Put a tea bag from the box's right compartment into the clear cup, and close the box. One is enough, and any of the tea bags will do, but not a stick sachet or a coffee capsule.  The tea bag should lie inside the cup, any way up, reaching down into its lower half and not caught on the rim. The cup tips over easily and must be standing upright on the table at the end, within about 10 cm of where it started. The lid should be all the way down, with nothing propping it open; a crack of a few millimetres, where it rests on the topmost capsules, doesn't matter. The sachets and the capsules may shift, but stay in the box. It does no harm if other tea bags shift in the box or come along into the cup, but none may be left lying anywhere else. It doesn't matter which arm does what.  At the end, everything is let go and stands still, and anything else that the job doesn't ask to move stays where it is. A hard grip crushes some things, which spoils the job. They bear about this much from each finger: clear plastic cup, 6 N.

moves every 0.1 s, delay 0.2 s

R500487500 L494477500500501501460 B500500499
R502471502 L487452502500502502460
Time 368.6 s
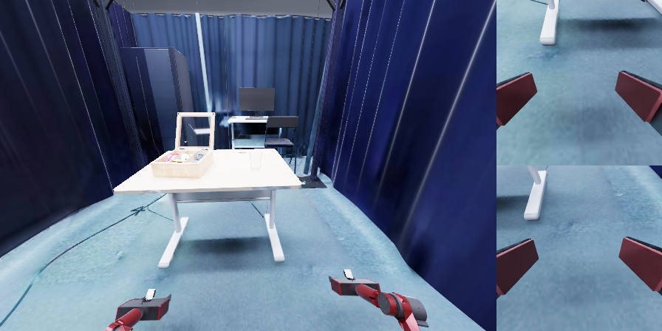C521 R610700390501567574600500499092e614662258 L400708375500567575600499501092e394665241 E500521

R502468503 L485446501500502502479
R503468503 L486446502501502502491
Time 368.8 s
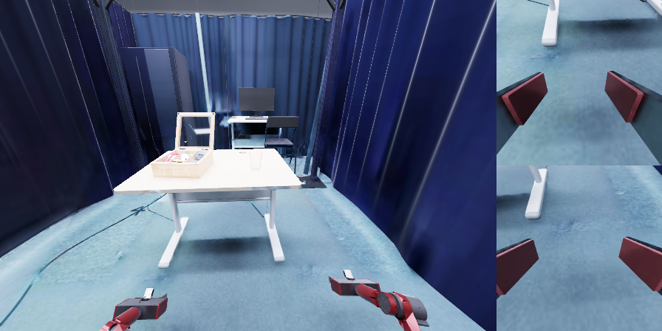C521 R609698390500568573600500499092e613662258 L398702374500567574600500501061e392664241 E500521

R503467502 L486447501501502503500
R502467502 L486446501501502503500
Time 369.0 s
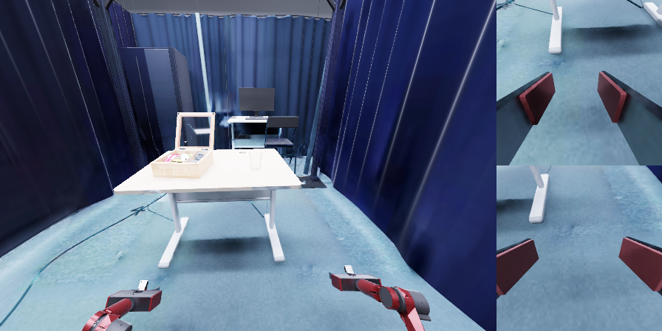C521 R609692390500568573600501499092e614661260 L395690373500567574600501500049e387664244 E500521

R502467502 L486445501500502502500
R503467503 L485445501500502502500
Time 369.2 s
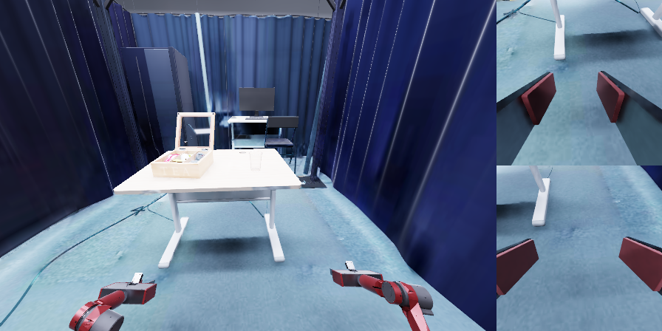C521 R609685390500568573600501499092e614661261 L392679373499567574600503498047e383662247 E500521

R503468503 L485445501501502503500
R502468502 L486446501501502503500
